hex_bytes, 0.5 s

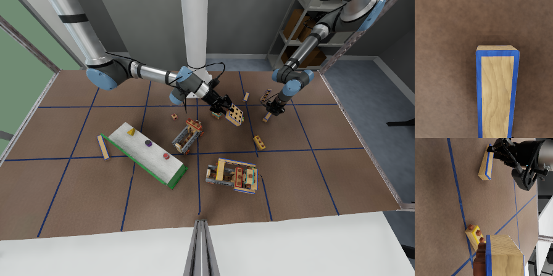R 150 577 429, 80 54 -26, 54 -84 -9, 44. L 535 783 598, 16 97 20, -78 1 63, 31. Camera 809, 4 91 42, 100 -5 0

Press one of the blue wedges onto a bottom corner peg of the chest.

82D7C071089E7F99E6F517DA83D6BB74D8D2779FF3
